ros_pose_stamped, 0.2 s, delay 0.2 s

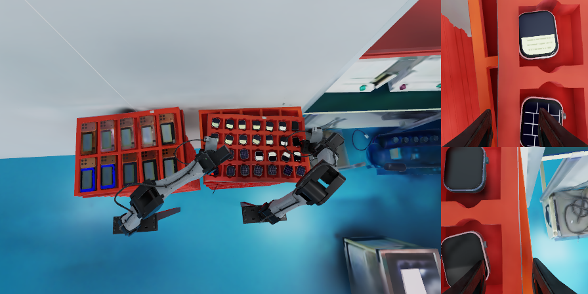R 335 -571 -18, 49 5 -87, -9 -99 -11, 44. L 312 -67 38, 48 3 -88, -10 -99 -9, 43. Camera 100 -109 1063, 22 -1 -97, -7 -100 0
right_pose: {position: {x: 0.3347, y: -0.5714, z: -0.0179}, orientation: {x: -0.966, y: 0.055, z: -0.250, w: 0.041}}
right_gripper: {position: 0.0445}
left_pose: {position: {x: 0.3119, y: -0.0671, z: 0.0379}, orientation: {x: -0.967, y: 0.060, z: -0.244, w: 0.031}}
left_gripper: {position: 0.0430}

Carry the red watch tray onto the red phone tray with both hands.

right_pose: {position: {x: 0.3348, y: -0.5714, z: -0.0179}, orientation: {x: -0.966, y: 0.055, z: -0.251, w: 0.041}}
right_gripper: {position: 0.0442}
left_pose: {position: {x: 0.3126, y: -0.0615, z: 0.0327}, orientation: {x: -0.966, y: 0.058, z: -0.247, w: 0.040}}
left_gripper: {position: 0.0439}
